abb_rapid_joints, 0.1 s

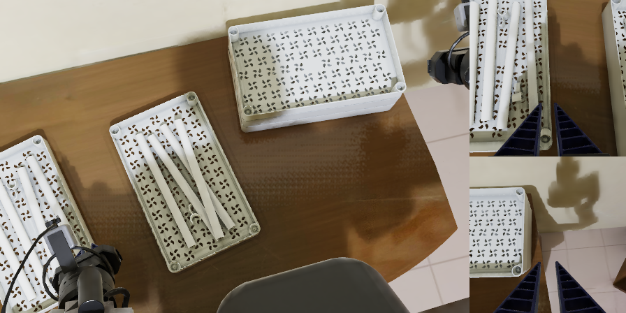R joints -15 -76 4 -100 -65 64 -67, 444 -471 171, 54 -6 -84, -11 -99 0, 23. L joints 16 23 -10 -141 0 81 58, 298 274 63, 58 12 -81, 20 -98 0, 20. Camera 146 22 1095, 24 -7 -97, -27 -96 0
T_ROB_R: MoveAbsJ [-15.0,-76.2,3.8,-99.5,-65.2,64.4,-67.0], vmax, fine, tool0;
T_ROB_R: g_MoveTo 23.0;
T_ROB_L: MoveAbsJ [16.3,23.0,-10.1,-140.7,0.1,80.9,58.2], vmax, fine, tool0;
T_ROB_L: g_MoveTo 19.6;

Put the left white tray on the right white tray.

T_ROB_R: MoveAbsJ [-14.0,-77.1,2.7,-99.7,-66.3,64.7,-67.5], vmax, fine, tool0;
T_ROB_R: g_MoveTo 24.2;
T_ROB_L: g_MoveTo 18.9;
